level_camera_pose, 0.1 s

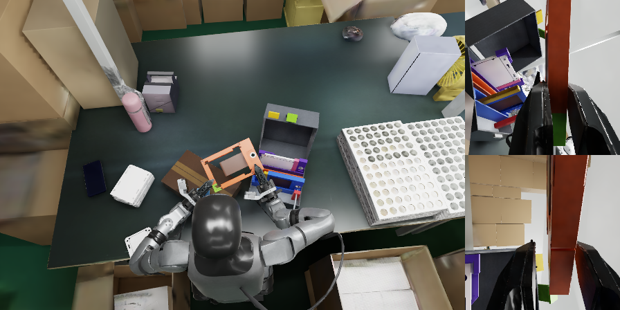R 65 925 447, -43 -32 85, -1 -93 -36, 29. L -96 943 399, 72 -26 65, -1 -93 -36, 14. Camera 1120, -2 88 47, 100 2 0
R516731362457468585499407464029 L476736350572474565499407464014

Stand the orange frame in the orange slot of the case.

R516730363458467584499407463026 L476736350572474565499407464000
